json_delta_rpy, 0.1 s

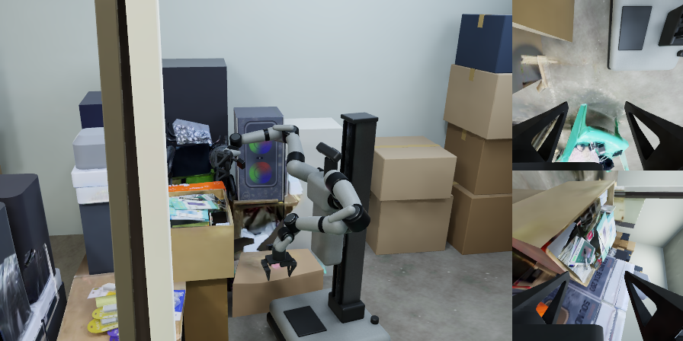R 472 -310 339, 60 70 -39, 14 39 91, 89. L 338 174 26, -1 -2 -100, -100 1 1, 90. Base. Camera 942 1682 1088, -30 -89 -34, -95 32 0

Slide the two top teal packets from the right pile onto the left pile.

{"left": {"grip": 0.99}, "base": {"forward": 4.9, "left": -0.4, "turn_left": 0.4}}
